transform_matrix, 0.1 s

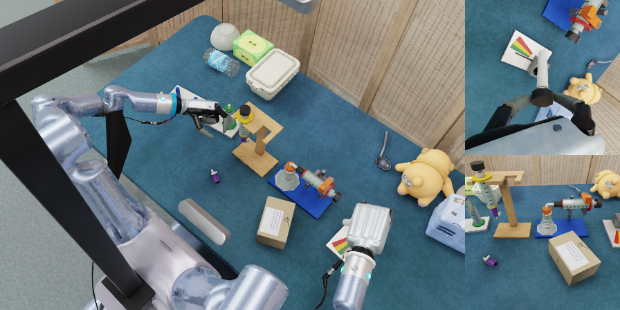R 393 -279 207, 44 -3 -90, 79 48 37, 29, tips 3 73 131, 5 125 138, -7 87 84, -25 86 81, -44 91 80. L 381 200 130, -26 -90 -35, 97 -24 -8, 32, tips -1 66 136, 1 122 144, 11 83 87, 29 84 82, 48 90 80. Camera -112 -302 1196, 38 34 -86, 67 -74 0
right matrix: -0.420 0.795 0.438 0.393 0.876 0.482 -0.034 -0.279 -0.238 0.370 -0.898 0.207; gripper: 0.029; thumb: 0.003 0.073 0.131; index: 0.005 0.125 0.138; middle: -0.007 0.087 0.084; ring: -0.025 0.086 0.081; little: -0.044 0.091 0.080
left matrix: 0.010 0.966 -0.258 0.381 0.364 -0.244 -0.899 0.200 -0.931 -0.085 -0.355 0.130; gripper: 0.032; thumb: -0.001 0.066 0.136; index: 0.001 0.122 0.144; middle: 0.011 0.083 0.087; ring: 0.029 0.084 0.082; little: 0.048 0.090 0.080

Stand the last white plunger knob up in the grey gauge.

right matrix: -0.444 0.796 0.412 0.414 0.844 0.526 -0.106 -0.287 -0.301 0.301 -0.905 0.203; gripper: 0.000
left matrix: 0.035 0.971 -0.237 0.402 0.422 -0.230 -0.877 0.223 -0.906 -0.069 -0.418 0.133; gripper: 0.040
